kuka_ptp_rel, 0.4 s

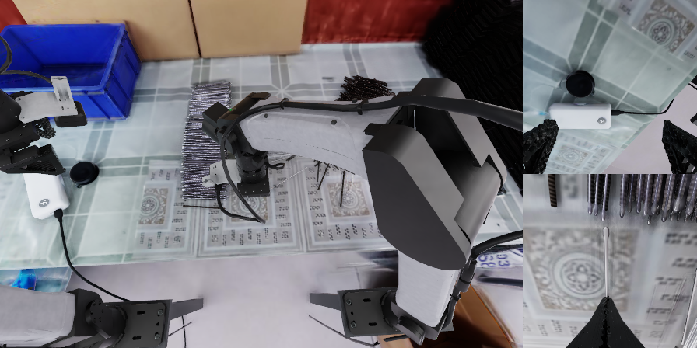R joints 45 121 87 -58 0 -47, 267 -6 25, -4 -4 -100, 100 2 -4, 1. L joints 17 99 91 -83 0 77, 296 366 179, -1 0 -100, -88 -48 1, 93. Camera 50 -3 549, 44 -4 -90, -5 -100 2

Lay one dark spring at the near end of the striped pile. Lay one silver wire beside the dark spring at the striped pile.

R: PTP_REL {A1 -0.28, A2 0.23, A3 0.12, A4 0.03, A5 -0.15, A6 -0.38}
R: GRIP(0.0)
L: GRIP(94.0)
